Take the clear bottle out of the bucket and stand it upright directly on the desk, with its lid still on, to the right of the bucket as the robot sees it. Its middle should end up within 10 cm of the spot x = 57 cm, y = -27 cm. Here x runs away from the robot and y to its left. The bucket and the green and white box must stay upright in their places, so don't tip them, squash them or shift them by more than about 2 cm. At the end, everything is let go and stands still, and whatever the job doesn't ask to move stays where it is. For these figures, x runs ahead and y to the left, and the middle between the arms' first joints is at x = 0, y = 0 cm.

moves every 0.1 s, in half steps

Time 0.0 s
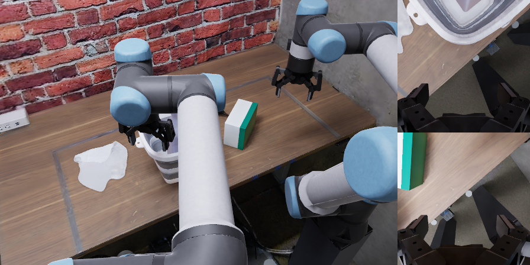C544 R576666458501600497597498476085 L467664404501600500597499475085

R492500498504498502500
R485502495508496502500
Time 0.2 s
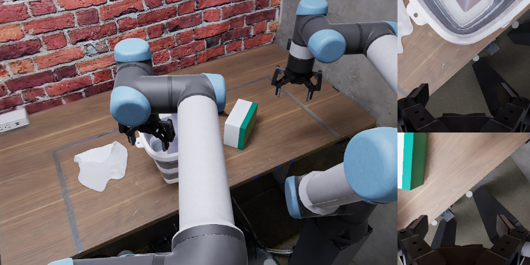C544 R576666458501600499597499477085 L467664404501600500597499475085

R463504489520490505500
R449508481530484508500
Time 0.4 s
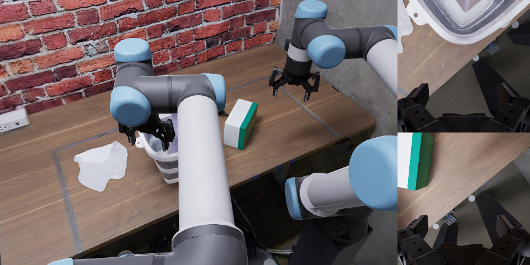C544 R573666457499600506598502480085 L467664404501600500597499475085

R427510475541478511500
R420510472545476513500
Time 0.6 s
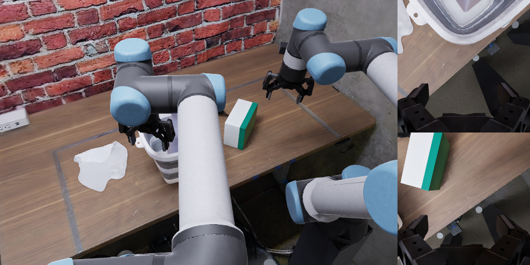C544 R566666456495598519599508487085 L467664404501600500597499475085

R412510470547474512500
R414512471547474512500
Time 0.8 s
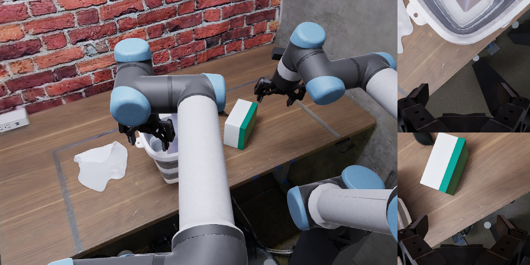C544 R560667454490595530599512494085 L467664404501600500597499475085

R413512473547476512500
R413514473547476514500
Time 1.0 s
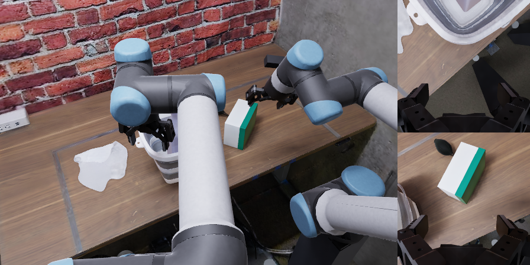C544 R552667452484589543599516505085 L467664404501600500597499475085

R413512473545476513500
R415514474546474511500
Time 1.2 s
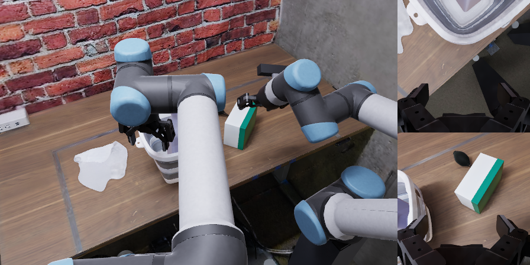C544 R542668449474578557597519518085 L467664404501600500597499475085

R414514475546474511500
R414516475547474512500
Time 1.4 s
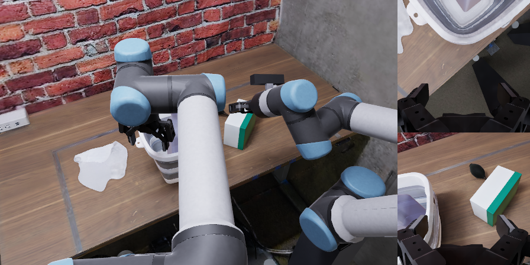C544 R534668447466567566594520528085 L467664404501600500597499475085

R414516475547476512500
R414516475548476510500
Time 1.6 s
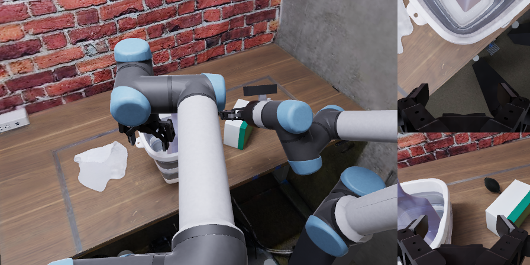C544 R526669445458554573590519539085 L467664404501600500597499475085

R413516477547476510500
R414516480547474510500
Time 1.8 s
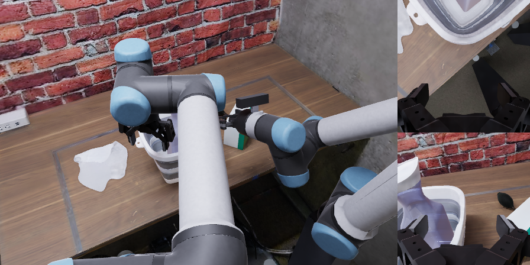C544 R520669444452544576587516546085 L467664404501600500597499475085

R413516482546474511500
R412516483546474511500
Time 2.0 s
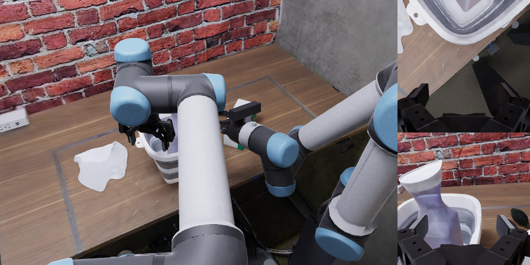C544 R510670442442527577581511557085 L467664404501600500597499475085

R419514487542478510500
R429514490539480508500
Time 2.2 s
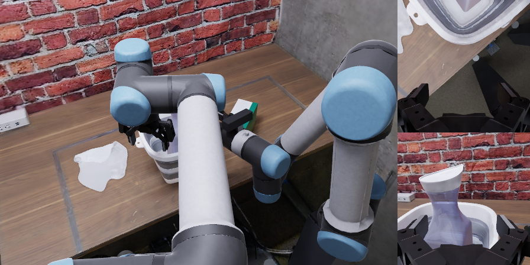C544 R502671441436515576577505564085 L467664404501600500597499475085

R451510491527486504500
R465508494518490504500
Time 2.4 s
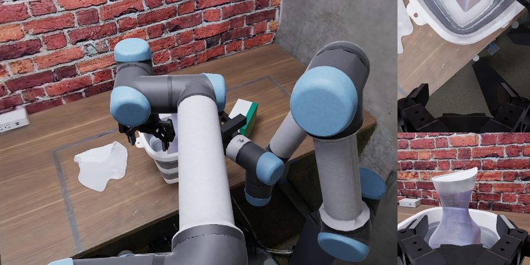C544 R498672441433507574574501567085 L467664404501600500597499475085

R484504497506496501500
R494504499
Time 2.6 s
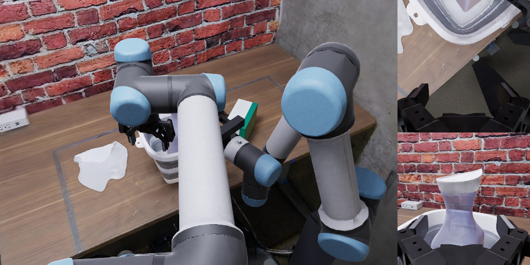C544 R496672441432505573573500568085 L467664404501600500597499475085

R501504498
R502504496
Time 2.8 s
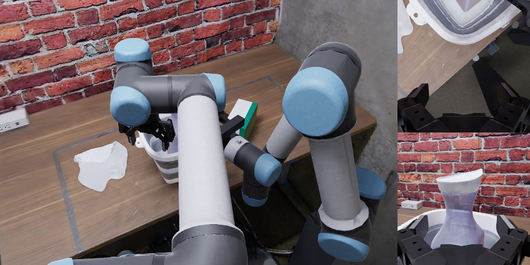C544 R496672440432505573573500568085 L467664404501600500597499475085

R502504496
R501504498
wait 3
R493504505
R483506512
R463508531
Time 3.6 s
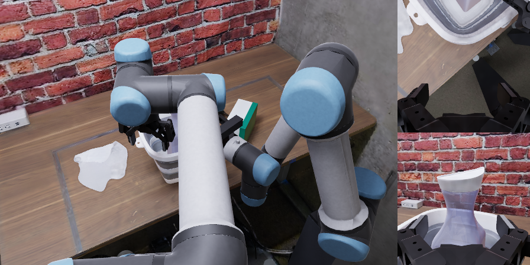C544 R495673441432506573573500568085 L467664404501600500597499475085

R448510546
R441510556
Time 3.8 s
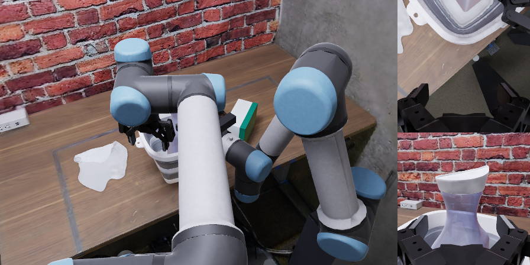C544 R490674446432506573573500568085 L467664404501600500597499475085

R443508557
R458504544
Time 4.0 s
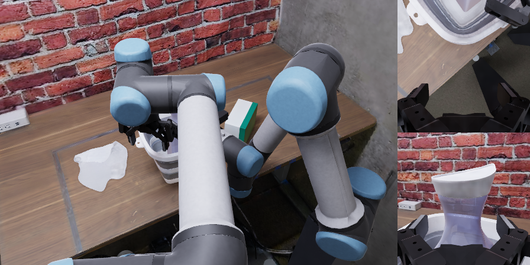C544 R486674449432506573573500568085 L467664404501600500597499475085

R471504532
R488502514500500500460
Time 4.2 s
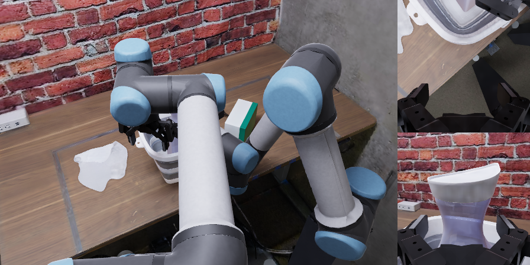C544 R483674453432506573573500568085 L467664404501600500597499475085

R494502508502500501460
R501500503502500501460
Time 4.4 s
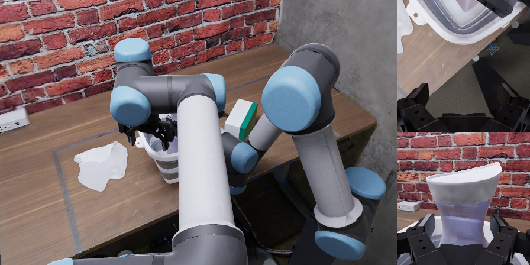C544 R482675453432505573573500568062 L467664404501600500597499475085

R498500504500500500460
R498498504500500500460
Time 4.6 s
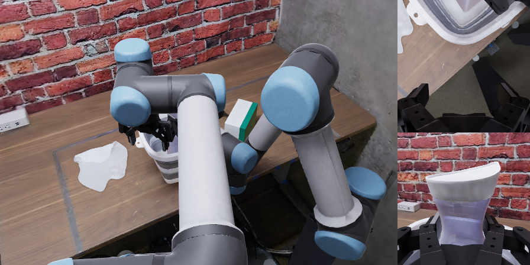C544 R482675453432505573573500568049 L467664404501600500597499475085

R499498502500500500460
R502498501500500500460
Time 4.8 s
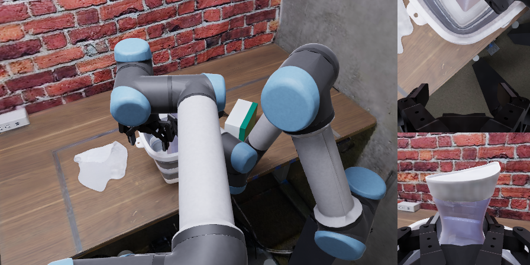C544 R482675453432505573573500568049 L467664404501600500597499475085

R500500500500500500460
hold
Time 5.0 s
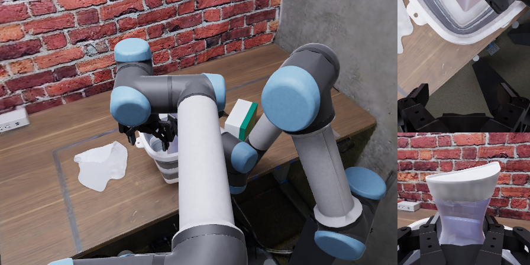C544 R482675453432506573573500568048 L467664404501600500597499475085

hold
hold
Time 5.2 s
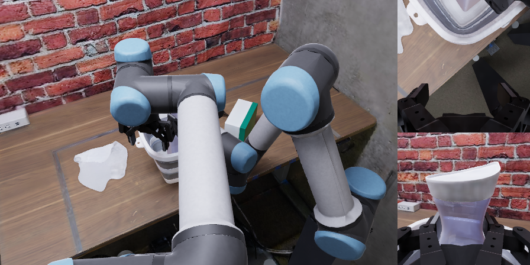C544 R482675453432505573573500568048 L467664404501600500597499475085

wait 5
R500484500
R500470500
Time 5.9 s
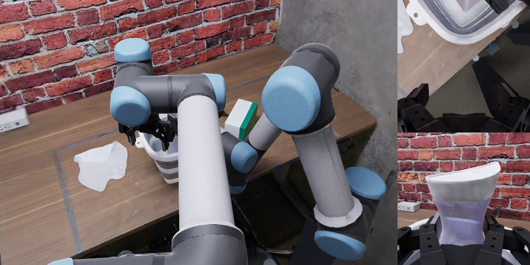C544 R482673453432505573573500568048 L467664404501600500597499475085

R500430500
R500402500
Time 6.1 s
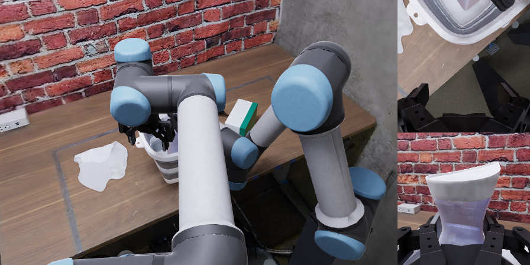C544 R482667453432506573573500568048 L467664404501600500597499475085

R502362501
R504350502
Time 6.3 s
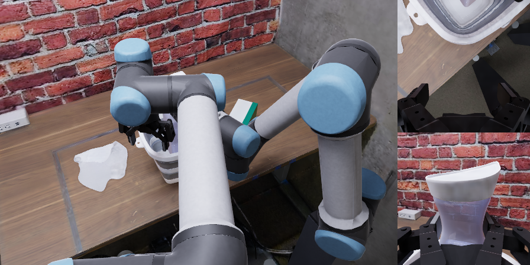C544 R482655453432506573573500568048 L467664404501600500597499475085

R504340504
R505342507
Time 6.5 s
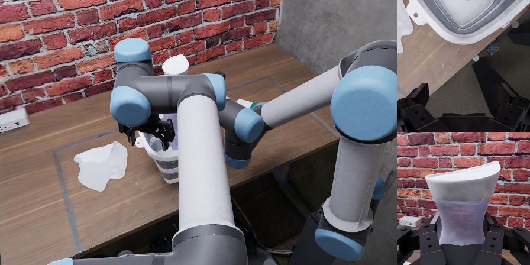C544 R483641454432506573573500568048 L467664404501600500597499475085

R512354512
R516370517
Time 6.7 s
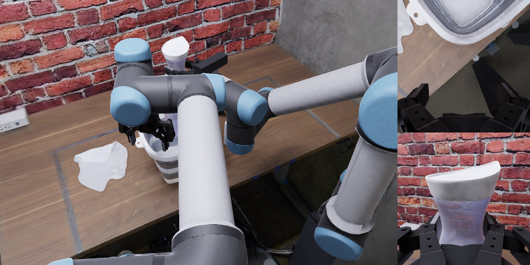C544 R484628455432506573573500568048 L467664404501600500597499475085

R519412520
R519444520
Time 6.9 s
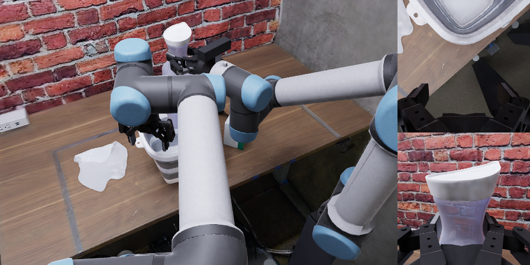C544 R485620457432505573573500568048 L467664404501600500597499475085

R513478513
R505490507
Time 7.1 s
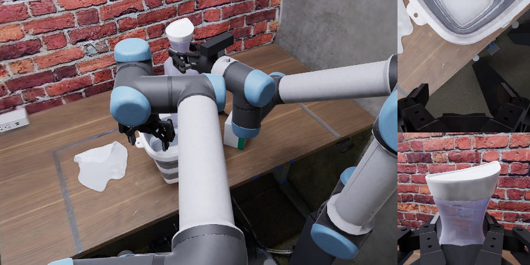C544 R487619458432505573573500568048 L467664404501600500597499475085

hold
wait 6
R509500509
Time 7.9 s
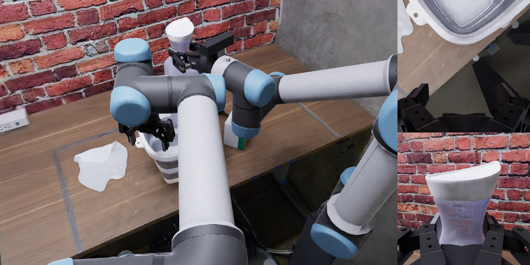C544 R487618458432505573573500568048 L467664404501600500597499475085

R517500520500502500490
R544500546500504500490
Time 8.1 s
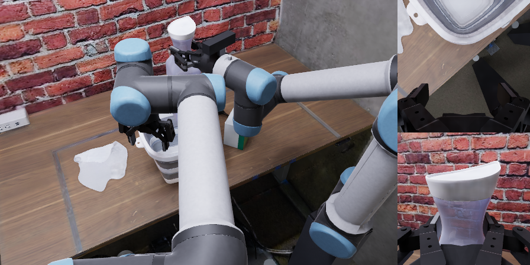C544 R489618460432505573574500568048 L467664404501600500597499475085

R562500564500508500490
R588502588500510500490
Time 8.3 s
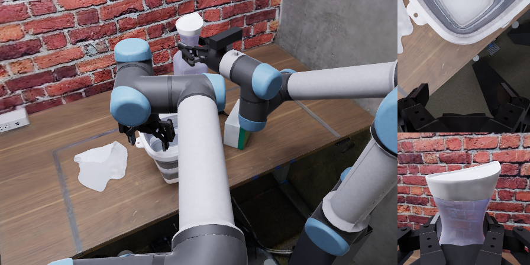C544 R495618467434505575575500566048 L467664404501600500597499475085

R597502597500510500490
R604502605498510499490
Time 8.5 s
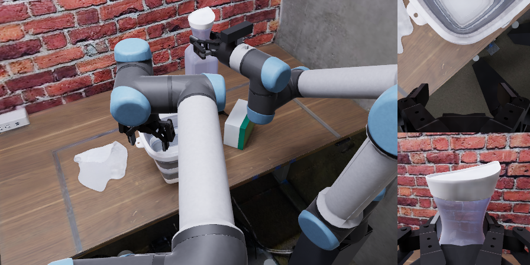C544 R504618476437505577577500563048 L467664404501600500597499475085

R604502605498510499490
R604502605500510500490
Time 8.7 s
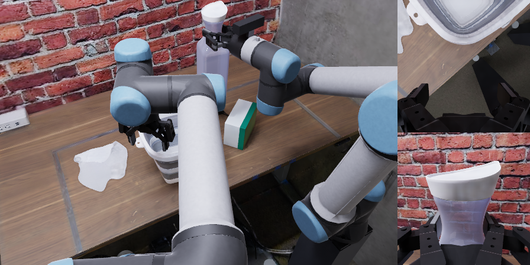C544 R513618486439505579579500561048 L467664404501600500597499475085

R604504605500510500490
R603504604500510500490
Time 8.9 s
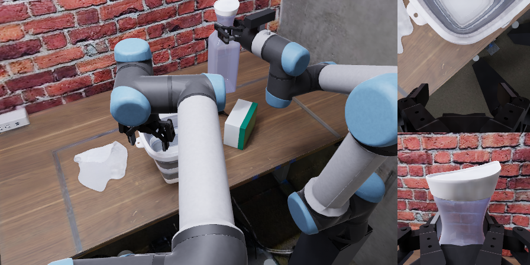C544 R522618496442505581581500558048 L467664404501600500597499475085

R601504603498510499490
R599508602500510500490
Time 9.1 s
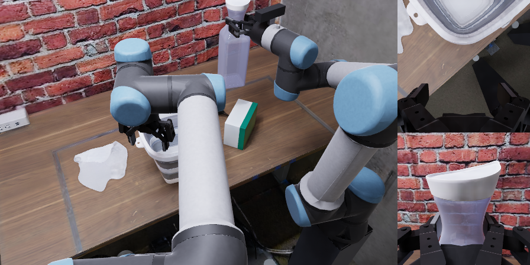C544 R532618505444505583583500556048 L467664404501600500597499475085

R596510599500510500490
R592522594500510500490
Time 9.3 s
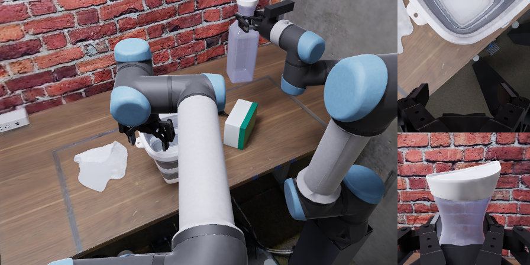C544 R540619514447505585585500553048 L467664404501600500597499475085

R586528592500510500490
R579548584500508500490
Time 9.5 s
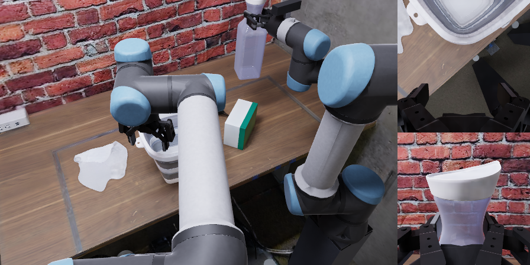C544 R546621520449505586586500551048 L467664404501600500597499475085

R574562577500508500490
R556582559
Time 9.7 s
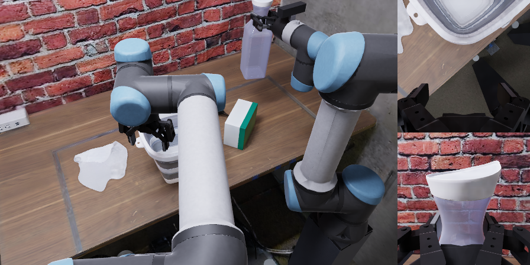C544 R555628529452505587587500549048 L467664404501600500597499475085

R544594546498504499490
R526602528
